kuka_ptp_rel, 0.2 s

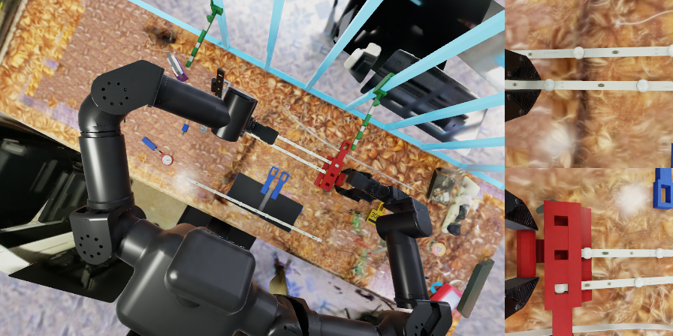R joints 88 -110 -67 -96 -25 10 58, 422 -308 15, -3 35 -94, 100 7 0, 56. L joints -111 30 -122 -112 75 63 -17, 390 137 31, 0 2 -100, -100 -7 0, 11. Camera 295 32 996, -1 -1 -100, 52 -86 0

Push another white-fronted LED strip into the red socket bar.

R: GRIP(14.4)
L: PTP_REL {A1 0.14, A2 -0.27, A3 0.19, A4 0.15, A5 0.31, A6 0.15, A7 0.23}
L: GRIP(0.0)
